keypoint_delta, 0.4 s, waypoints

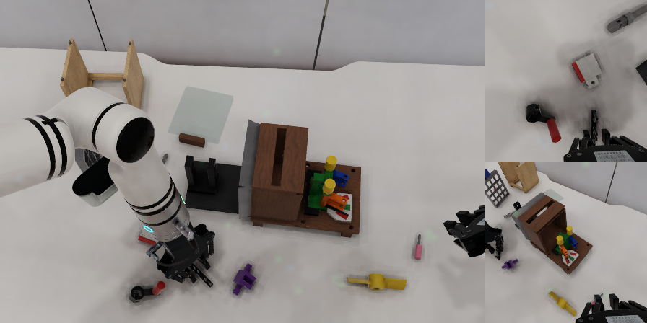R 269 601 222, -27 88 39, 82 0 57, 17. L -68 751 207, 19 97 -18, 71 -1 71, 22. Camera 776, 0 89 46, 100 0 0

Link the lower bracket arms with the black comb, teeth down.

R501501500500499500500500501 L500506497497500499503500505
